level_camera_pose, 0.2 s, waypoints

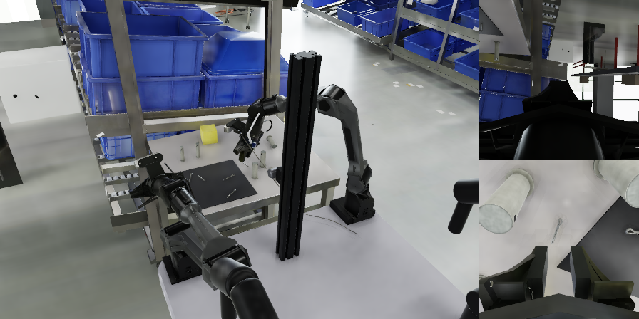R 19 829 1242, -21 97 15, -59 0 -81, 23. L -273 736 965, -48 42 77, -84 3 -54, 0. Camera 870, 0 56 83, 100 0 0
R505707560479597515441500419023 L432684491452542577416503446000

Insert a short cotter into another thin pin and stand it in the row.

R504711560479597515441500419022
